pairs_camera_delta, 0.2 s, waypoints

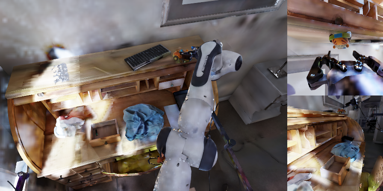R 257 -274 1005, -49 -38 78, -84 43 -32, 85. Camera 1334, 1 -60 -80

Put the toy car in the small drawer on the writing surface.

position x=-2 y=+3 z=+8 rotation rx=+0.1 ry=-0.1 rz=+0.1 grip=-1
